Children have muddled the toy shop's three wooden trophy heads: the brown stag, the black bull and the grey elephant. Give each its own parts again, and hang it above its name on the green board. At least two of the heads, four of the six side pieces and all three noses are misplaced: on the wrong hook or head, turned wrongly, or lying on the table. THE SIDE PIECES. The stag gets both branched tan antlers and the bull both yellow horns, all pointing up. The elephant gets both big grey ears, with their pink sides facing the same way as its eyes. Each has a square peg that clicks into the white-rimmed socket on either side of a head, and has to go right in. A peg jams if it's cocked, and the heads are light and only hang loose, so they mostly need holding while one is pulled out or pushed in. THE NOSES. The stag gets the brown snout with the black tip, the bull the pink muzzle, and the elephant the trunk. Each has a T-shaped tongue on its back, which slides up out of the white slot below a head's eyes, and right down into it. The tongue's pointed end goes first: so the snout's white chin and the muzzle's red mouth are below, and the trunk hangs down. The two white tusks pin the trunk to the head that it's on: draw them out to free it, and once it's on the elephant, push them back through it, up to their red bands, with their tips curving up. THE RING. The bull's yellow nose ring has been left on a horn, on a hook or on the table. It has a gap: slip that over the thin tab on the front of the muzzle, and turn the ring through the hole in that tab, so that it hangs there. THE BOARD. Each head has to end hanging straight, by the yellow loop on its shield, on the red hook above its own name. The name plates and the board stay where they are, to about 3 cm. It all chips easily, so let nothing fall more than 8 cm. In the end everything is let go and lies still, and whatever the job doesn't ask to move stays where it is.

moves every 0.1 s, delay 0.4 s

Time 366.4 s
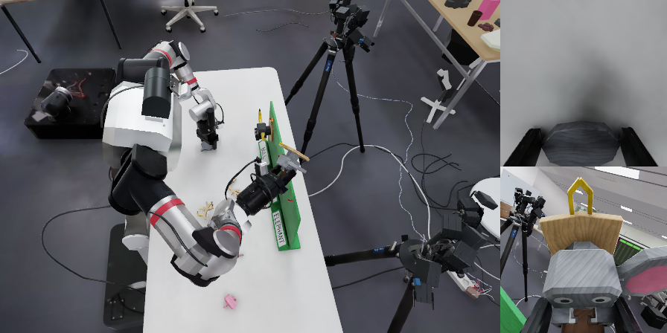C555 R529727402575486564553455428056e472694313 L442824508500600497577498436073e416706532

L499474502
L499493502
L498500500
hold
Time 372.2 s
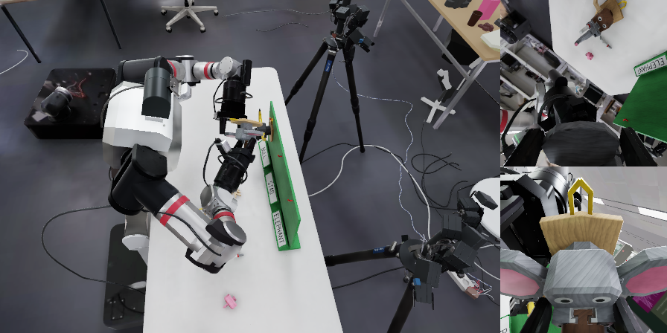C555 R495726435541480589567441455056e477705325 L479730443492555417575558531073e429718523

R496502502 L504496498
R496502502 L501498499
R496502502 L498500500
R496502502 L498500500499499498514
R497501501 L500499500499500499514
R498501500 L500498500500500499511
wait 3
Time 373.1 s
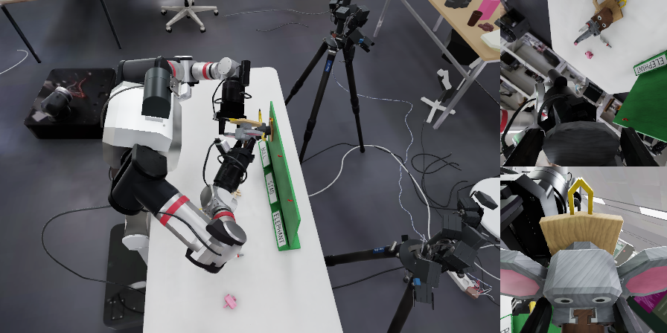C555 R494727436540481589568441456056e477705325 L478731443493554416575558531079e427718523

hold
L501493511
L502487521
L502485525
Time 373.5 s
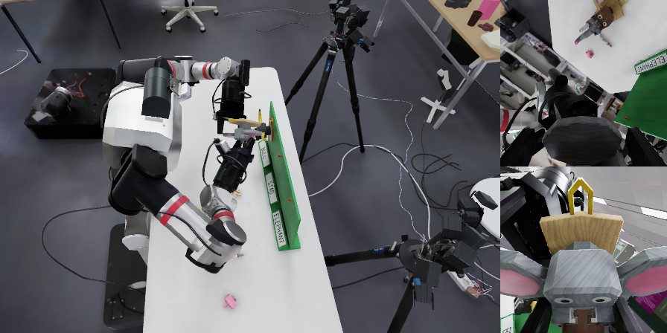C555 R494727436540481590568441457056e477705325 L478730443494554416576558531085e427718523

L502484525
L501491514
L500498504
hold
hold
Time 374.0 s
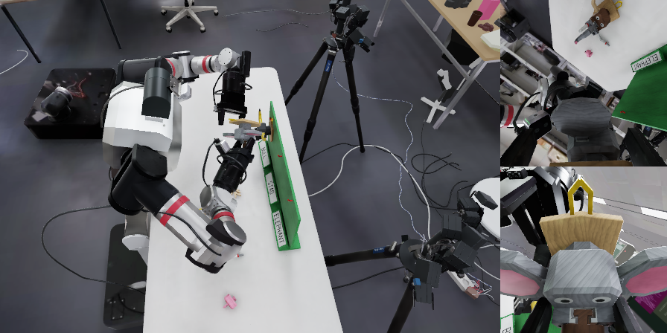C555 R494727436540481589568441457056e477705325 L479725451494554416576557531085e426714526

hold
R501501496501502503490e497503498
R505505485505508513490e489509492
R511513469509516524490e479516485
R512523455511523531490e470520480
R509532445511527534490e464520478
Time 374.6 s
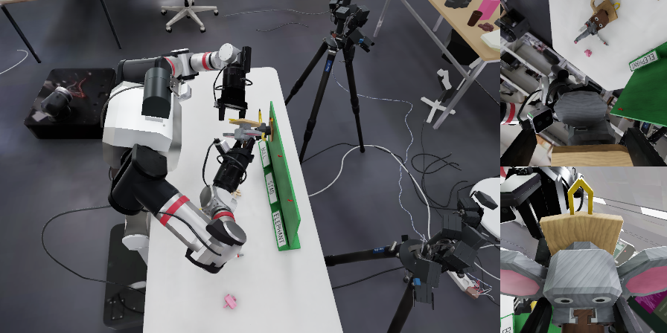C555 R494727436541481589568441456056e476706324 L479723453494554416576557532085e426713527

R502538440510528534490e462516477
R495539441508526531490e463511479
R491532452505521524490e470506484
R492520470502513515490e481503490
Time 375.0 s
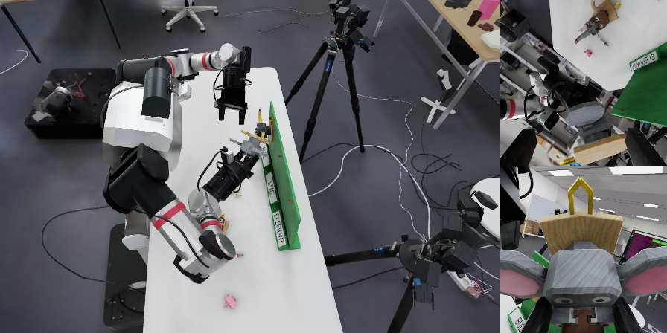C555 R498734420569489572568475431056e467712318 L479723453494554416576557531085e426713527

R496507489501504506490e493501496
hold
hold
hold
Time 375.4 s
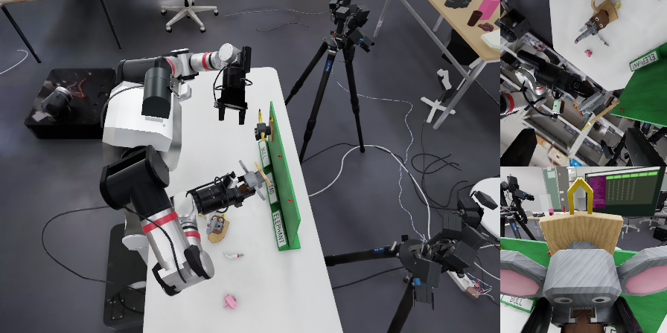C555 R496749398588516544544507410056e453717311 L479723453494554416576557531085e426713527

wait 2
R505505500499502501490e498505503
R515519497496506503490e493513507
R524535491492512508490e485522511
R529545483491516512490e479526513
R528548477494517514490e476524513
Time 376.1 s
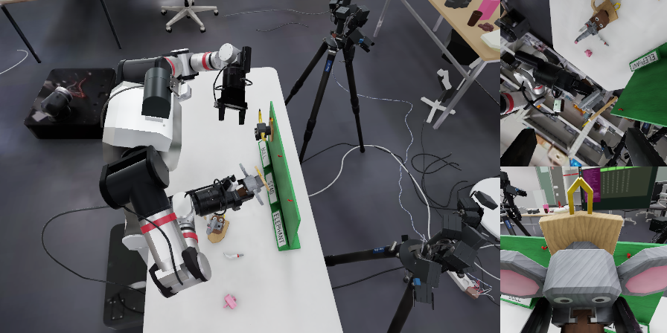C555 R496750396589518542541509409056e451717311 L479723453494554416576557531085e426713527

R521544474495515514490e478519511
R512528481497510510490e485512507
R504511492499505504490e494505503
R500503498
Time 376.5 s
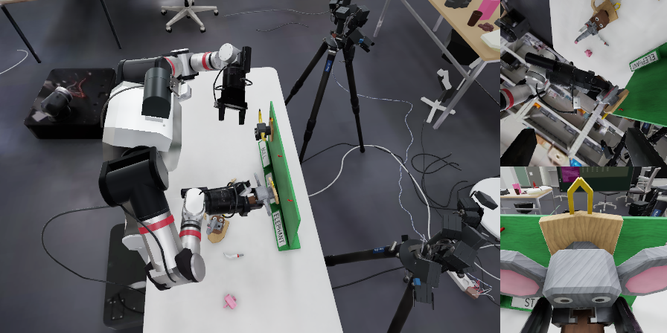C555 R506765392591534523523504403056e446725315 L479723453494554416576557531085e426713527

R499502500
hold
hold
hold
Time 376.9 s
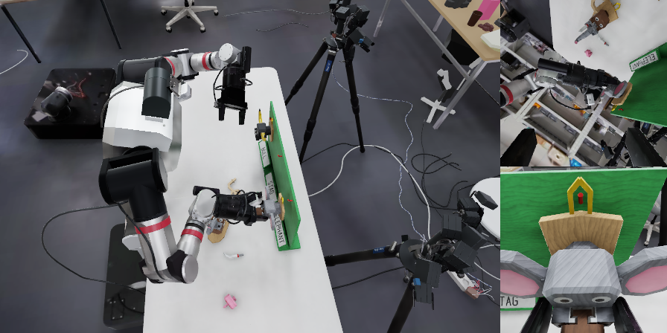C555 R510774385589545511511503401056e440730318 L479723453494554416576557531085e426713527

hold
hold
hold
hold
R504501500
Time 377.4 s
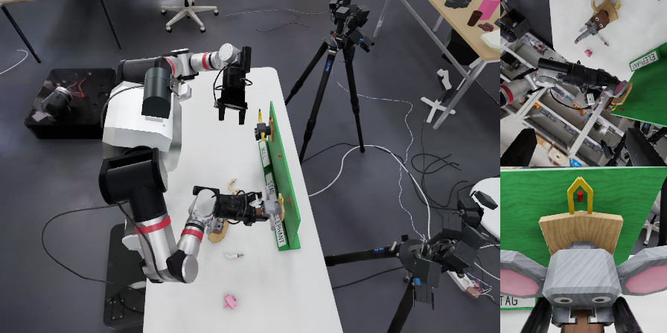C555 R510775385589545510510502401056e440730318 L479723453494554416576557531085e426713527

R508502500500499500490
R509502501
R509500500
R508500500
R508500500
R506500501
R505500501
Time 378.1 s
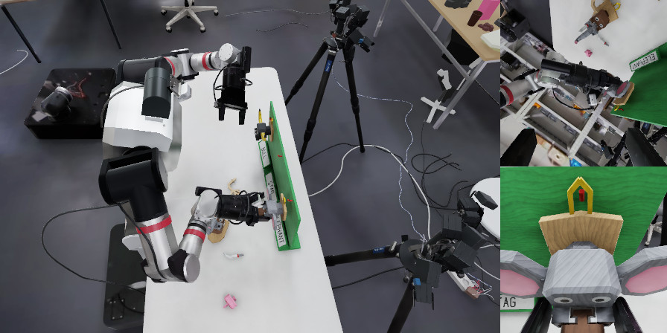C555 R513776386588545511511502401056e442730318 L479723453494554416576557531085e426713527

R505500501
R505500500
R505500501
R504501500
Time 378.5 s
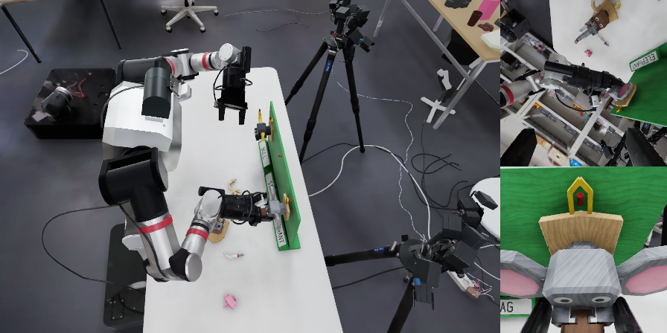C555 R515776386588545511511502401056e443730319 L479723453494554416576557531085e426713527

R503501500
R503502500
R502502501
R502502500
